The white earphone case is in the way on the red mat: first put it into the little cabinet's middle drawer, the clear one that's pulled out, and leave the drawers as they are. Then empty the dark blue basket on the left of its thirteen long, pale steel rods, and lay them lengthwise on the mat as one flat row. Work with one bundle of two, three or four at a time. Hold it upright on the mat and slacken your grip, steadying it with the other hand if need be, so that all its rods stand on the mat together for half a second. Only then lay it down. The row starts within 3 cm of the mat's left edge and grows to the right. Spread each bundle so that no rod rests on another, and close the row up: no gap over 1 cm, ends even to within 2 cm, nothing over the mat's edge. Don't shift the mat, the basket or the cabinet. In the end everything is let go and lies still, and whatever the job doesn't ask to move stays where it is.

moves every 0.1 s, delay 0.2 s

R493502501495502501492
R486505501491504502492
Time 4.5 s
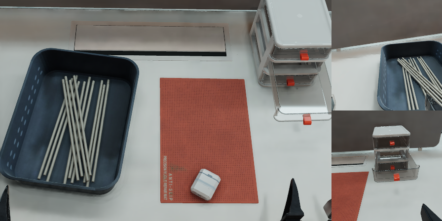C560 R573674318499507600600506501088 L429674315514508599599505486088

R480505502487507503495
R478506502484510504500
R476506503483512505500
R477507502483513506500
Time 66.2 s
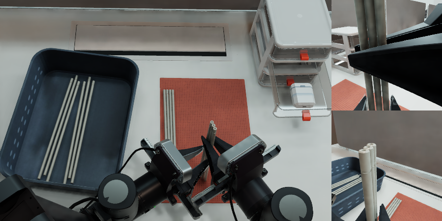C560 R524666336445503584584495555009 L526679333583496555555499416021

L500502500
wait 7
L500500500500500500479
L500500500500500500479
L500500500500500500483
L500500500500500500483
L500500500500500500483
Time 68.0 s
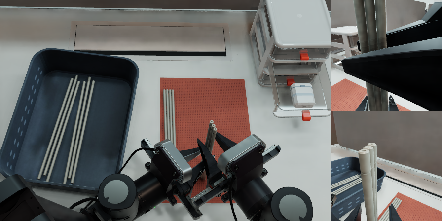C560 R524666336445503584584495555027 L526679333583496555555499416017

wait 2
R506497490 L500494501
R512495479 L501488502499499501490
R520495473 L502488504495496503490
R524498472497501499500 L502487507492493504490
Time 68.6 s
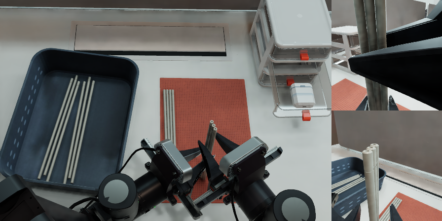C560 R525665333445502583583495555027 L526679333583498555555499416017

R523500475496501498500 L503487508492492503490
R527503482492502496500 L502487510492492503490
R533504488488504495500 L502488510491492504490
R533503491487504495500 L501488510491492503490
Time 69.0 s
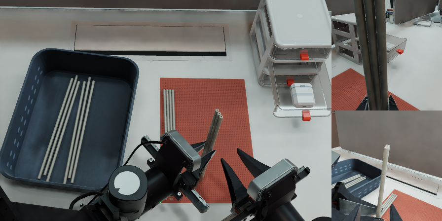C560 R534661324446501584584495554027 L526679336578510561562494422017

R532503490486504496500 L501489510491491503490
R533503490486503496500 L501491511491491503490
R532501490487503496500 L501491510492491503490
R532500489487502496500 L501492511490490504490
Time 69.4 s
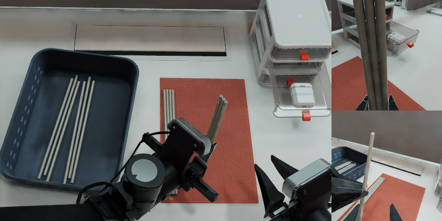C560 R548660321453515587588499548027 L526679339570525567570489430017

R533499489487502496500 L500494513489489505490
R521500491491501497500 L499494510492492503490
R506503494496499498500 L498499510491491504490
R498503497 L499503512488489506490
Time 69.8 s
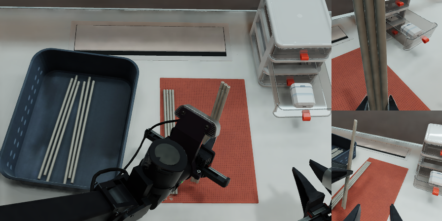C560 R561658318460530587591502542027 L527678343560539570579486440017

L498504515486487507490
L496506514486487507490
L493509512485486507490
L492510512485486508490
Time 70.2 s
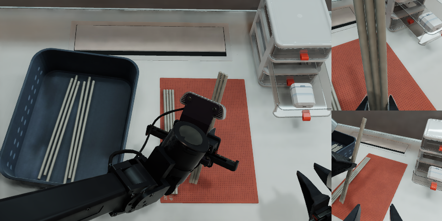C560 R562658317459532586591502542027 L527681347547555569587485453017

L490510513485486508490
L488511512485486508490
L487512510485486509490
L486512508486486509490
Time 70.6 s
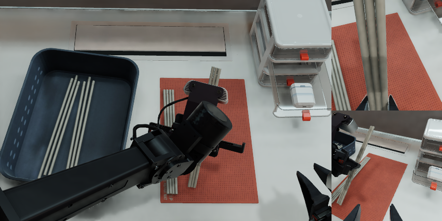C560 R562658317459532586591501542027 L525686351530572562594487470017

L489506504491490506490
L489505503493491506490
L490503505493492505490
L490503505493492505490
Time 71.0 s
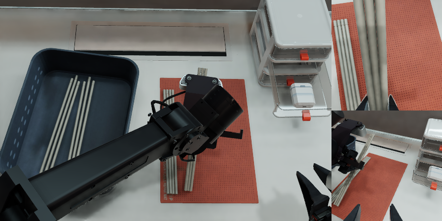C560 R562658317459532586590501543027 L522692353515584552599492485017

L491503502494494505490
L491502502495495504490
L492501501495495503490
L492502501495495503490
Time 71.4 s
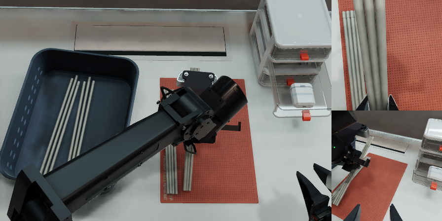C560 R562658317459532586590501543027 L520694355506589545600497494017

L492503500495495504490
L493501500496496503490
L493499498498497502490
L495496499
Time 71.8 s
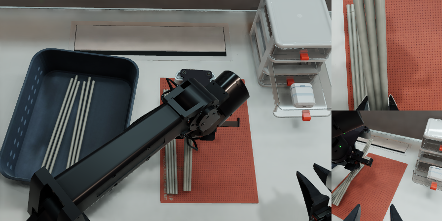C560 R562658317459532586590501543027 L519696355501592540600499499017

L497494501
L498491502
L498493501
L498492501
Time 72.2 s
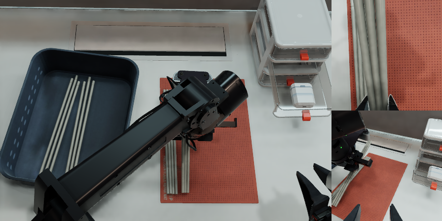C560 R562658317459532586590501543027 L517698355499593537600501501017

L498494502
L499496502
hold
hold
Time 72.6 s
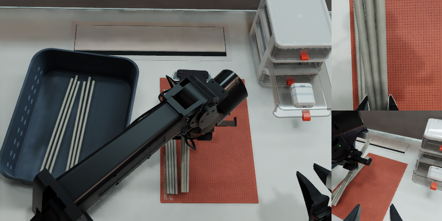C560 R562658317459532586590501543027 L517696355499592538600501501017

L499504499
L499504499
L500503500
hold
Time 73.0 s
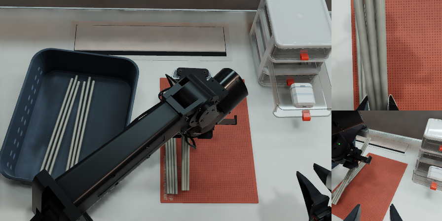C560 R562658317459532586590501543027 L517695355499592539600501501017

L501498501
hold
hold
hold
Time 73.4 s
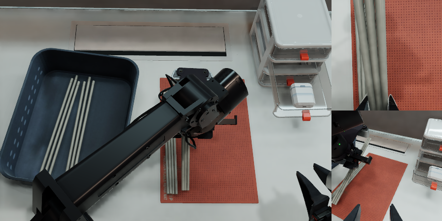C560 R562658317459532586590501543027 L517695355499592539600500501017

L500503499
L500505499
L500509500
L502508502
L503511505
L503515506
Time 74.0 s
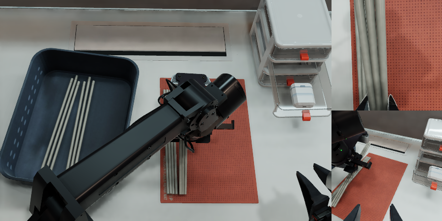C560 R562658317459532586590501543027 L516699355497593538600502502017

L503511504
L504510503
L504510502
L504511503
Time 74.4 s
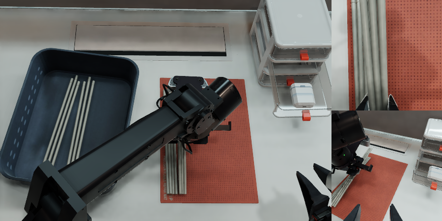C560 R562658317459532586590501543027 L516704356497592539600502503018

L503510502
L504507502
L503507501
L503508501
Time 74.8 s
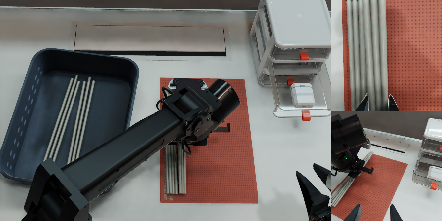C560 R562658317459532586590501543027 L516707357498592539600502502018

L504509501
L504507501
L504505501
L504504500
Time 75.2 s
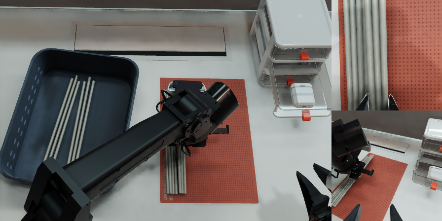C560 R562658317459532586590501543027 L516709357498592539600502502018

L503503500
L503502500
L503502500
L503501500
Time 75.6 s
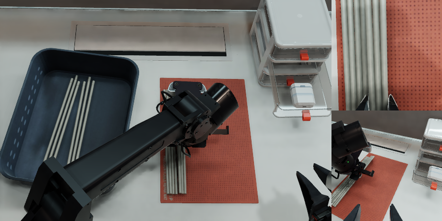C560 R562658317459532586590501543027 L516710358498592539600502502018

L503501500
L503501500
L502501500
L502501500
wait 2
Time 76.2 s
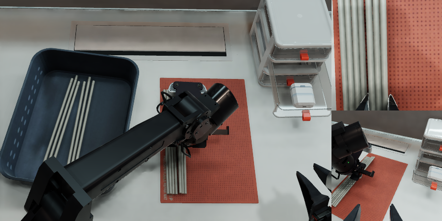C560 R562658317459532586590501543027 L516711358498592539600501502018

hold
hold
hold
L500499500499500501514
hold
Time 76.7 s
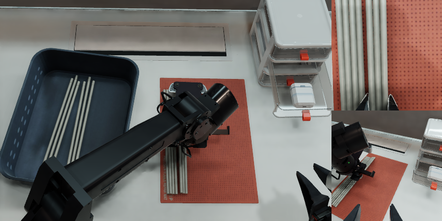C560 R562658317459532586590501543027 L517711358499592539600500502018

L497500499
L496503498499500502492
L497502499499500501491
L498500499499500501494
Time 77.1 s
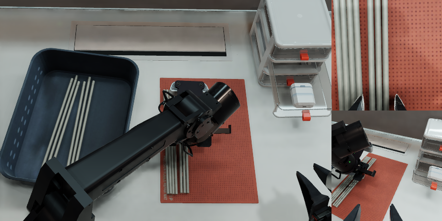C560 R562658317459532586590501543027 L517710358499592539600500501028

hold
hold
hold
hold
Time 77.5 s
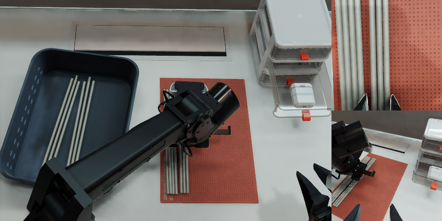C560 R562658317459532586590501543027 L517710357498592538600501501021

hold
L500488496
L500475493
L491462488
L484453483
L470451484500500499528
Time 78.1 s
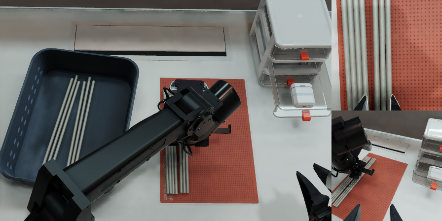C560 R562658317459532586590501543027 L516706356498593537600502501021

L460455486499500499528
L458472493495502500518
L460486501492503500500
L462496501490504500500
